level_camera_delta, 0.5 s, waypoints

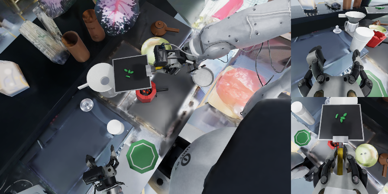R 50 640 283, -73 67 -10, -13 1 99, 17. L -189 716 -55, -37 19 91, 93 0 38, 90. Camera 885, 0 97 24, 100 0 0

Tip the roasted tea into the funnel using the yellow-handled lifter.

R485496505501502498483 L500500500500500500501
